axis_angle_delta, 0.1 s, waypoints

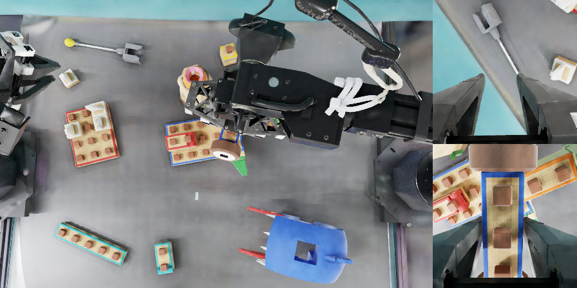R 96 -53 190, 6 1 -100, -25 -97 -3, 31. L 180 285 167, 39 -45 -80, -55 58 -60, 27. Camera -13 -23 721, 12 0 -99, 2 -100 0

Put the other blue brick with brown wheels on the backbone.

right position: -0.1 -0.3 -0.7; rotation: -0.08 -0.50 0.86 11.9; gripper: 0.0
left position: 1.3 1.0 -3.4; rotation: 0.92 0.38 0.02 15.9; gripper: 2.6
